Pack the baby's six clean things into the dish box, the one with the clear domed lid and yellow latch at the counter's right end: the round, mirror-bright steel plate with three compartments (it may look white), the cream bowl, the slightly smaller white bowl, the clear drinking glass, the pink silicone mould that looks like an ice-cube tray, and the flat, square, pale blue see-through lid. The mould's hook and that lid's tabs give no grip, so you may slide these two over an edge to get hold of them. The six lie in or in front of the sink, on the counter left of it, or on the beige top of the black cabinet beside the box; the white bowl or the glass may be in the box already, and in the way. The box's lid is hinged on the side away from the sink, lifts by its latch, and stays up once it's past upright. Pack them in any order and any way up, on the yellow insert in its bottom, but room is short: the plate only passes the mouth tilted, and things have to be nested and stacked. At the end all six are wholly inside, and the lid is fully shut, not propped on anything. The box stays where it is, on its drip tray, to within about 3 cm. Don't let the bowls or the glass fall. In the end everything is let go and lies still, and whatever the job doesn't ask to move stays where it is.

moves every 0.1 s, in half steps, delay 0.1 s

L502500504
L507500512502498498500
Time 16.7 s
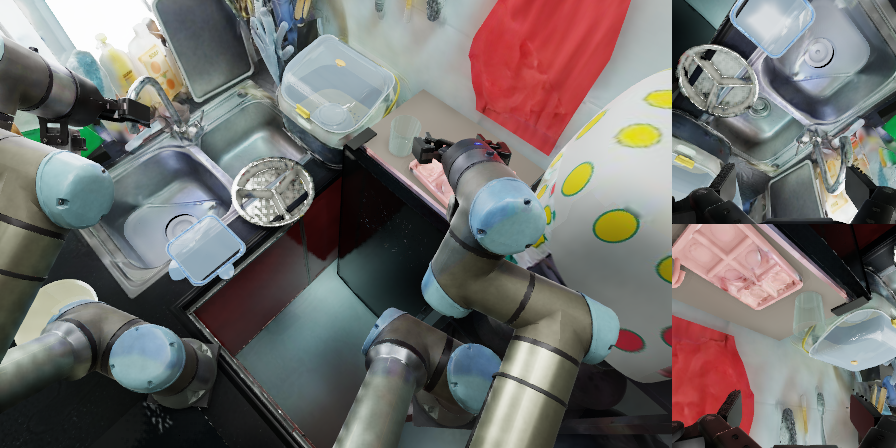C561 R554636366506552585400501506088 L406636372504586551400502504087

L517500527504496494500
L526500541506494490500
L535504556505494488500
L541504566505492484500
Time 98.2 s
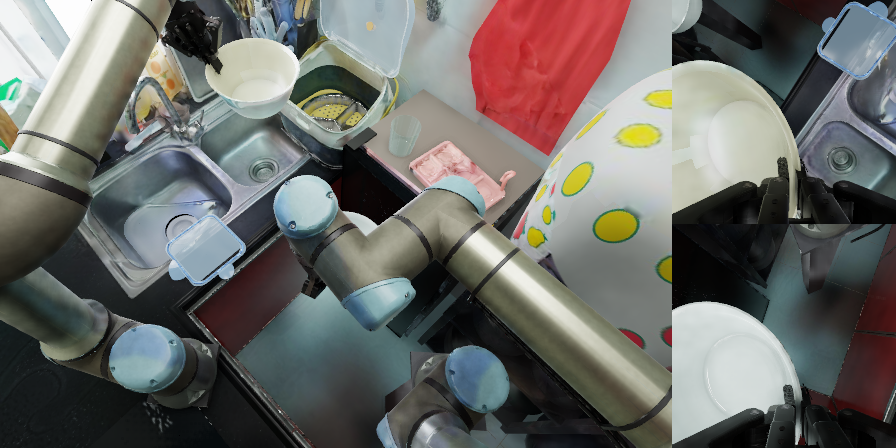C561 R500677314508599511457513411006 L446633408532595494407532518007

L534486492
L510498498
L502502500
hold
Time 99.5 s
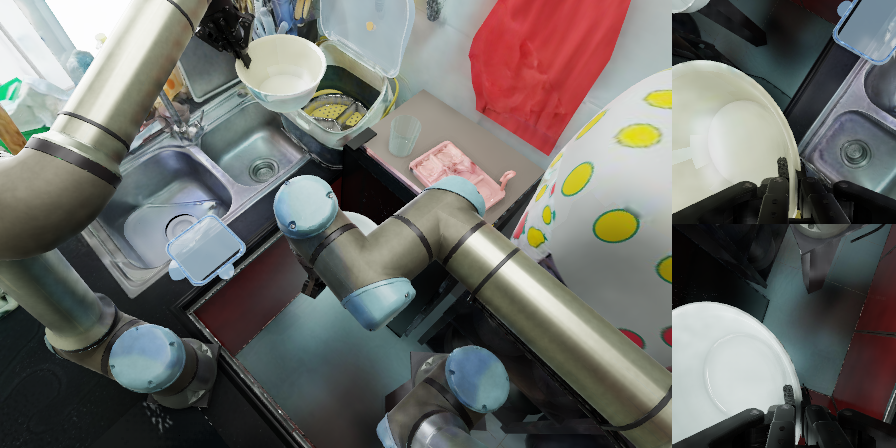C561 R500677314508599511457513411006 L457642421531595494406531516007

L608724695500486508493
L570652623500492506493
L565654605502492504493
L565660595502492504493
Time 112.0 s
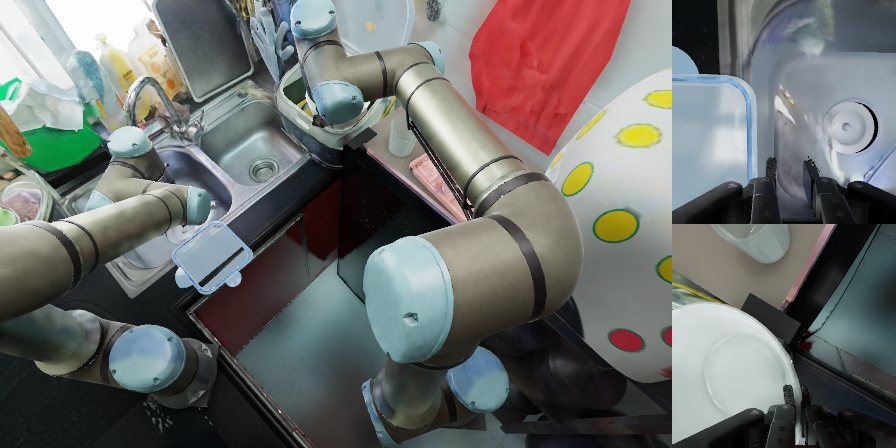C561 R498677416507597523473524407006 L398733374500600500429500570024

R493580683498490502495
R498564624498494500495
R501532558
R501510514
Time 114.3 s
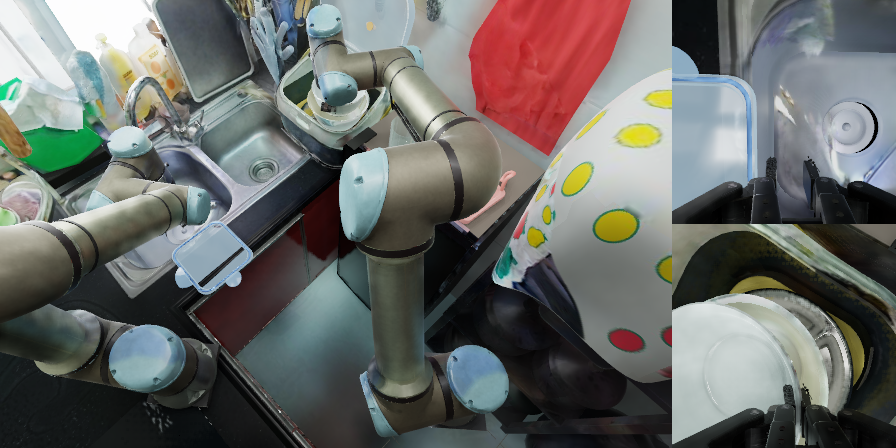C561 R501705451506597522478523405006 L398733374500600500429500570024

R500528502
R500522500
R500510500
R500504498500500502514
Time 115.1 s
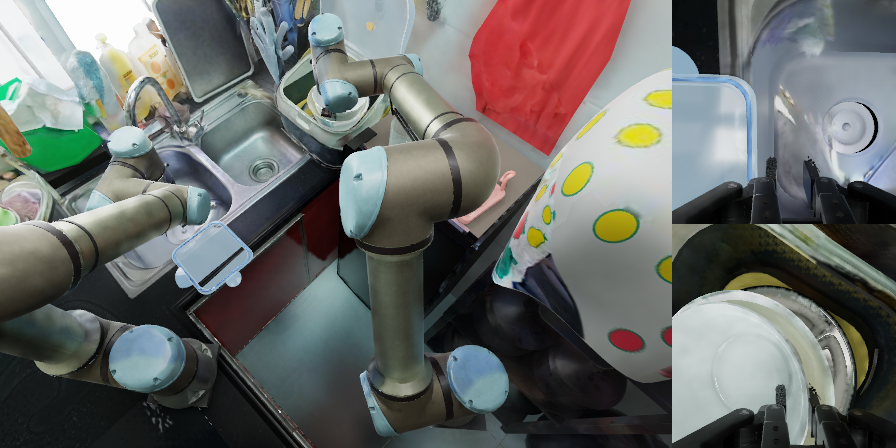C561 R501709451505597522478523405018 L398733374500600500429500570024

hold
hold
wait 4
R500490496
R498478494
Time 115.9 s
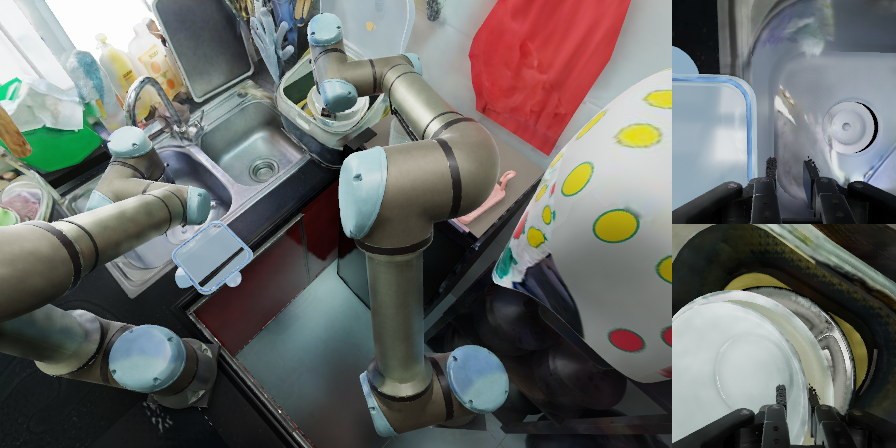C561 R501709451506597522478523405018 L398733374500600500429500570024

R498466492
R498460494
R500460494
R498462494
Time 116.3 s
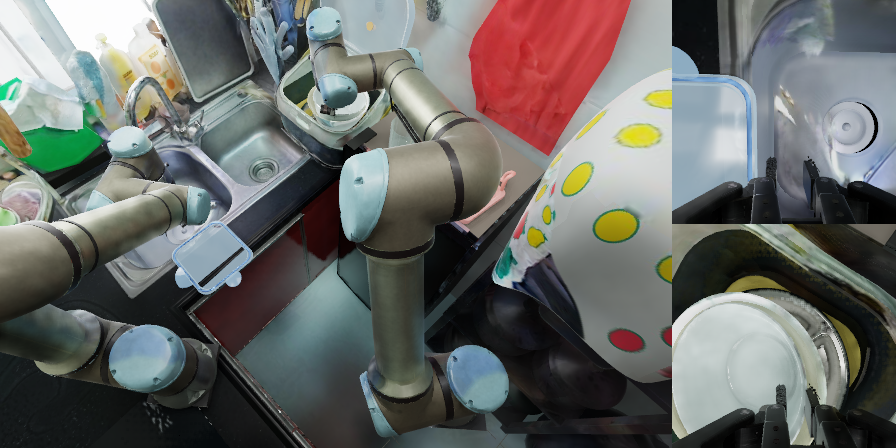C561 R501704449506598521478522405018 L398733374500600500429500570024

R498464494
R498464492502500502513
R500462492502500502513
R500460492500500500512
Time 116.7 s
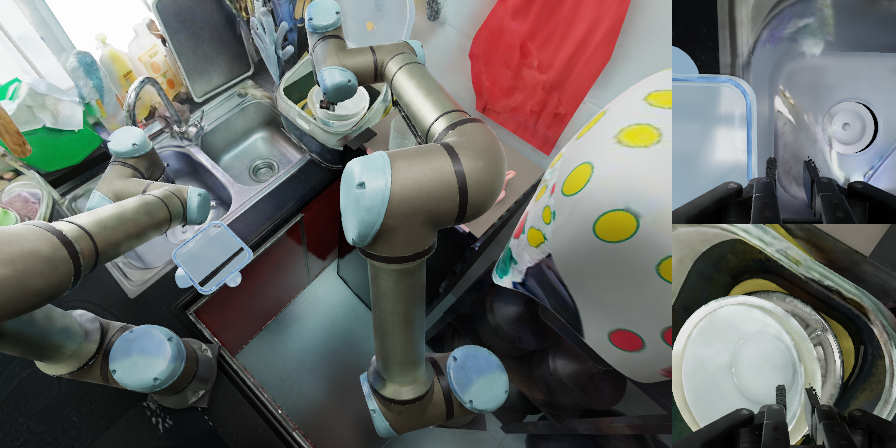C561 R500699448505597522478522405024 L398733374500600500429500570024

R500470494
R500480498
R500490498
R502492500
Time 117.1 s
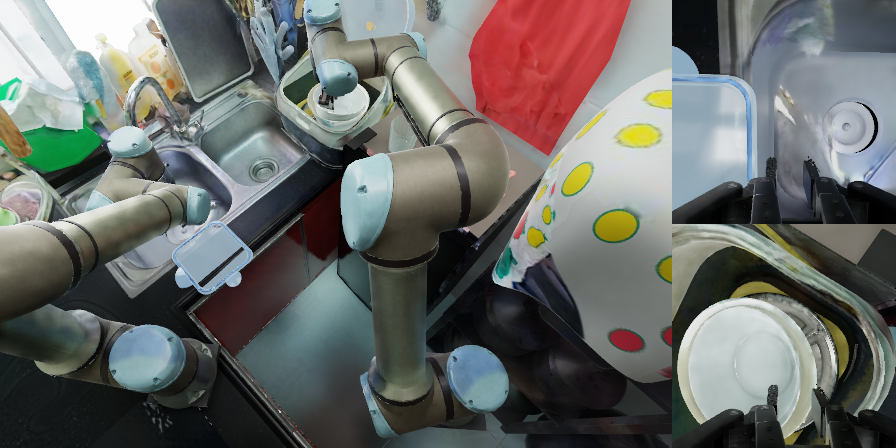C561 R500695447506598521478522405030 L398733374500600500429500570024

R502494500
R502496500
R502496500
R502494500
R502494500
R500496500
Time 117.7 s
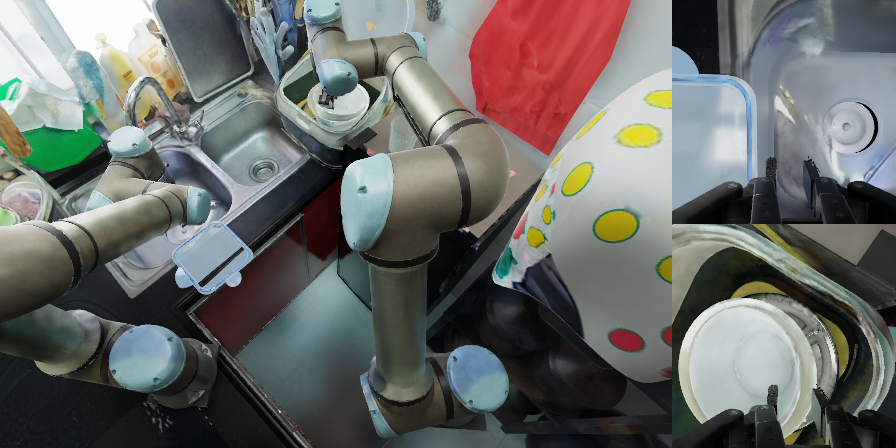C561 R500695447506598521478522405030 L398733374500600500429500570024

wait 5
R509488488504494494500
R530464454507482480500
R556436411510466459500
R574416382511458447500
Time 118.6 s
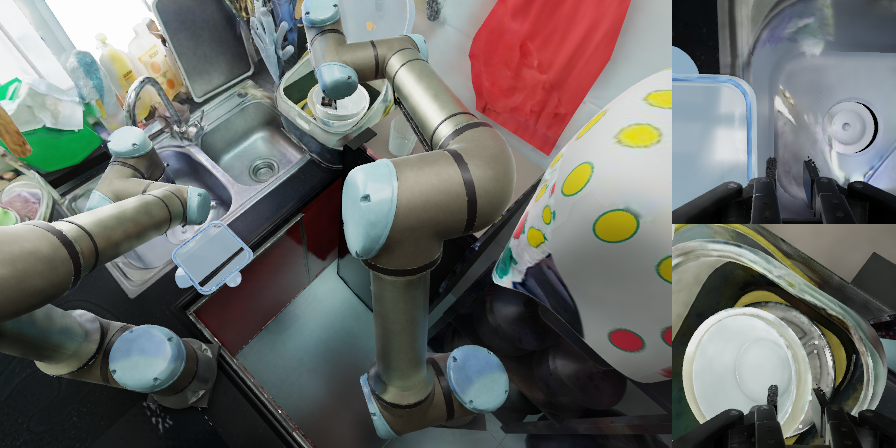C561 R503691442512596525486526404030 L398733374500600500429500570024

R576420382509460447500
R558442413506472462500
R526472459503486482500
R506494490502496494500
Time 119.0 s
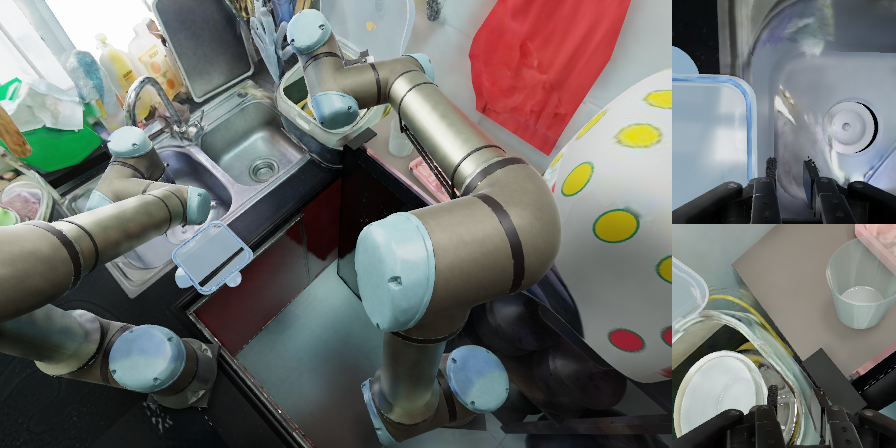C561 R515678424532588534515531406030 L398733374500600500429500570024

hold
hold
hold
hold
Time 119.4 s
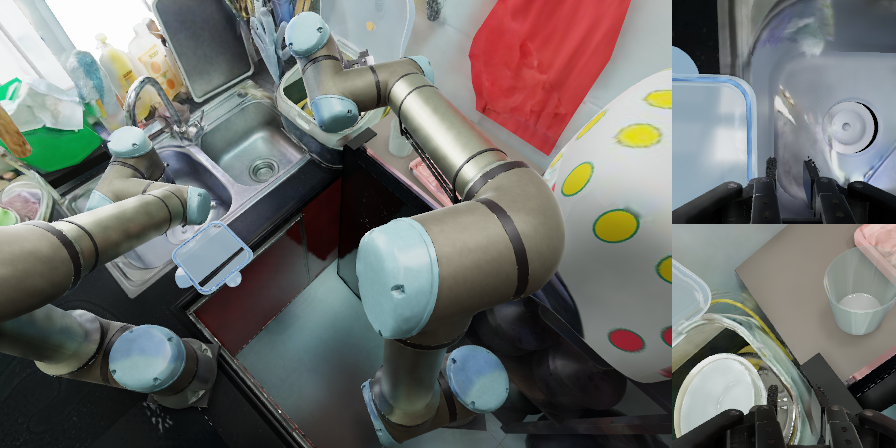C561 R515677424533588535516531406030 L398733374500600500429500570024

hold
R510502492498496494500
R535496472493486480500
R568490449488474461500
R591478429483466445500
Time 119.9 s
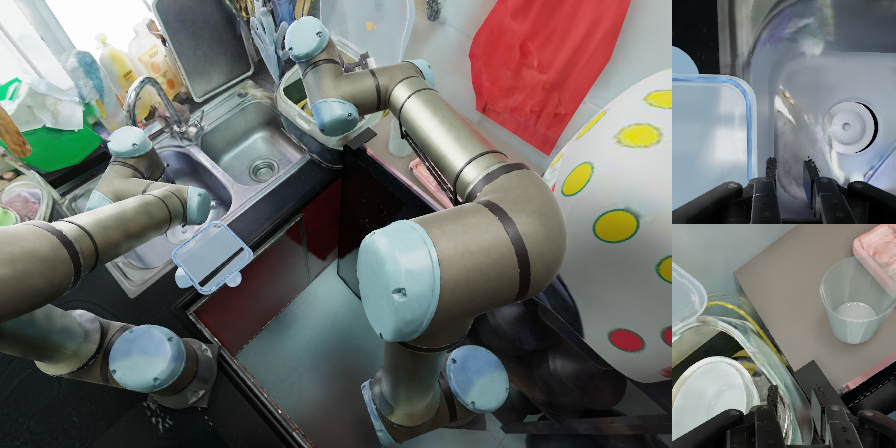C561 R519678421537586534523527407030 L398733374500600500429500570024

R594476423479464441500
R581472432479468447500
R556480451484478465500
R525488477493490482500
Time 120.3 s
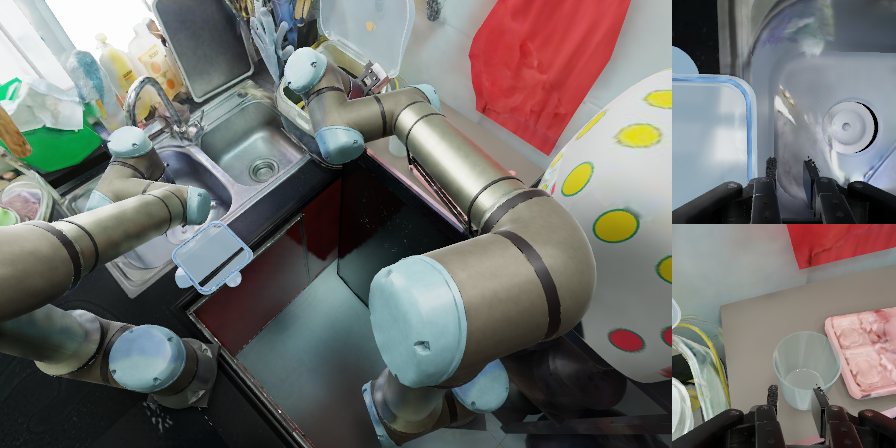C561 R534674408558574535548504412030 L398733374500600500429500570024

R508494494
hold
hold
hold
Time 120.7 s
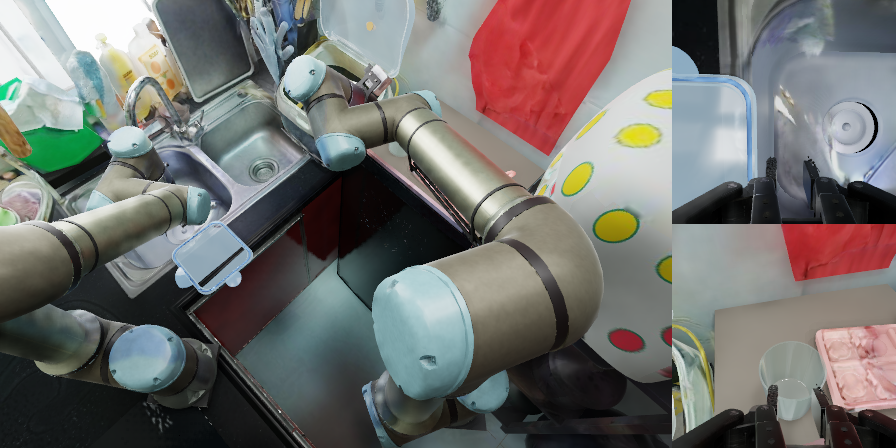C561 R536673406560572535550500413030 L398733374500600500429500570024

R504502502500500500517
R506506504500500500517
R508510506500500500533
R508514504500500500521
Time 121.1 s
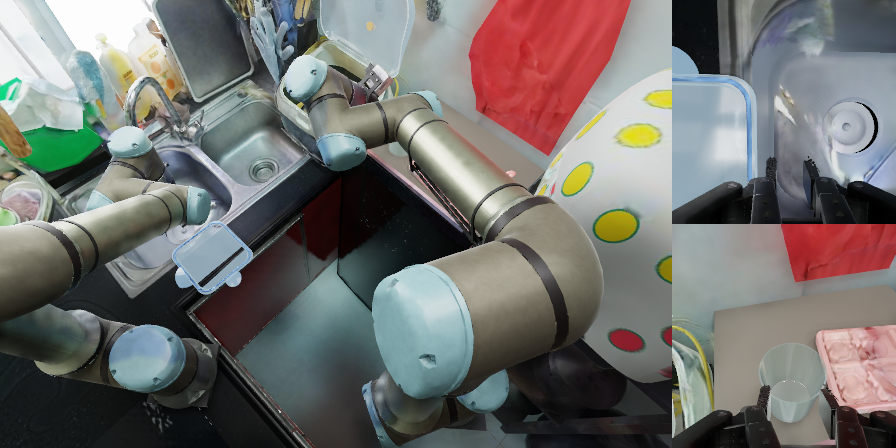C561 R537673407560572535550500413045 L398733374500600500429500570024

R510514504500500500534
R510514504500500500522
R514518507500500500524
R516522509500500500512
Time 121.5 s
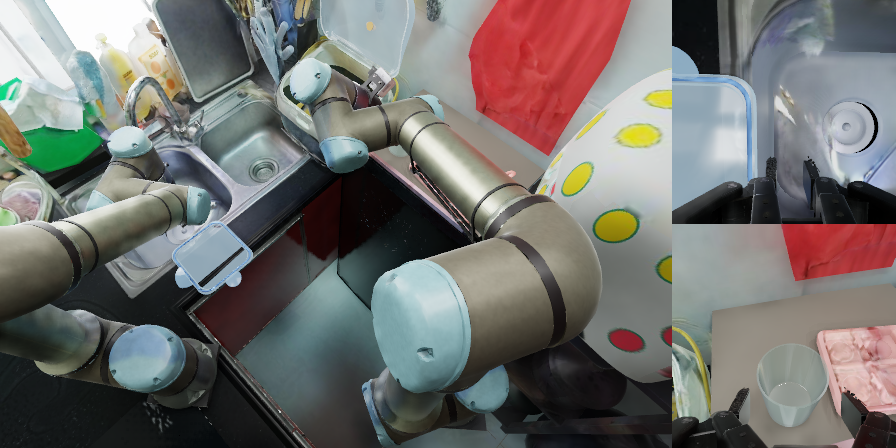C561 R539676408560572535550500413081 L398733374500600500429500570024

R521526511498500500507
R514520507
R514520507
R514520509
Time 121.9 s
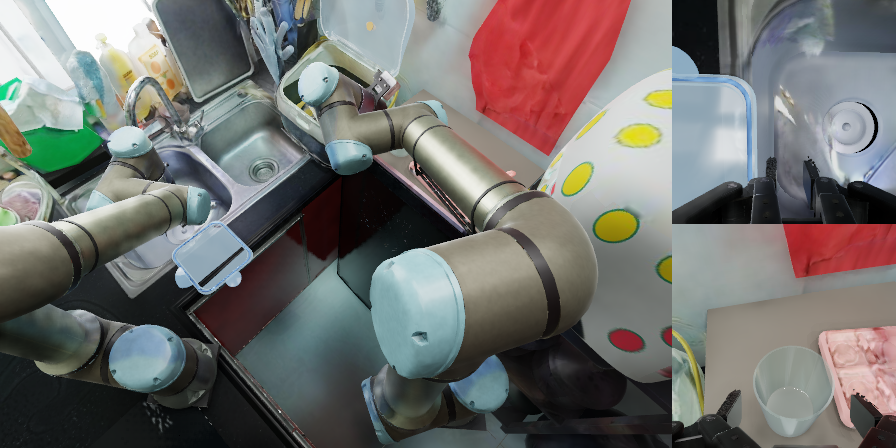C561 R542679409560572535550500413088 L398733374500600500429500570024

R521526511
R519524511
R516522509
R514520509
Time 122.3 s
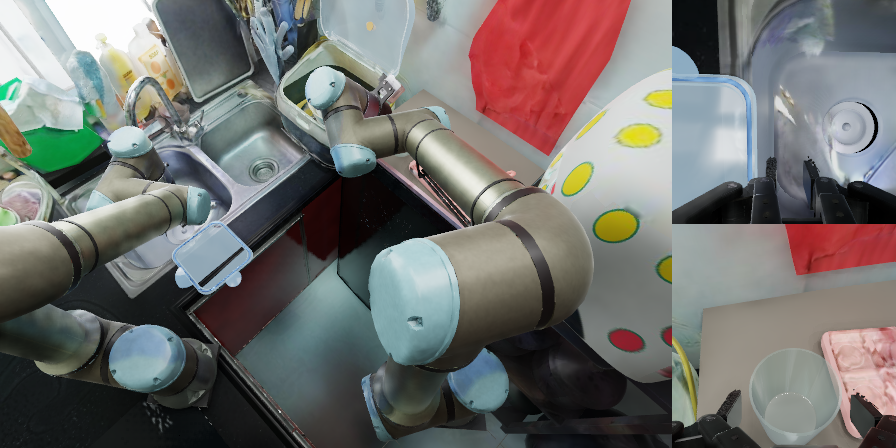C561 R545683411560572535550500413088 L398733374500600500429500570024

R514520507
R512518505
R510516506
R508512504
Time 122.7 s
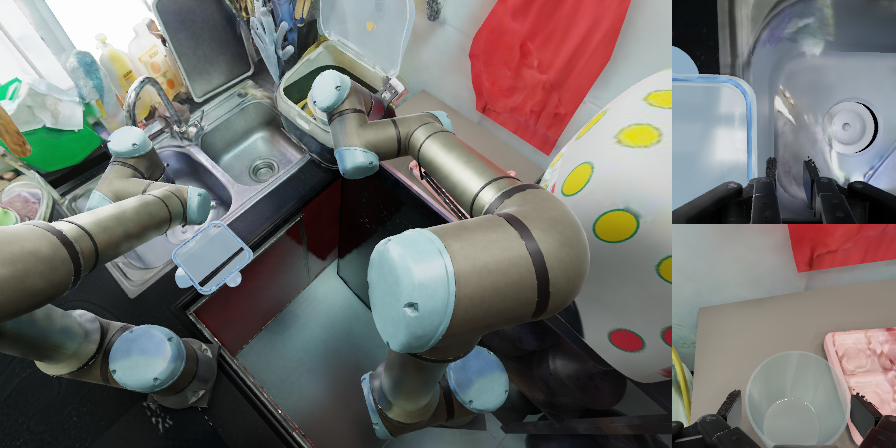C561 R547686413560572535550500413088 L398733374500600500429500570024

R506508504
R502504500
R500502500500500500460
R500502500500500500460
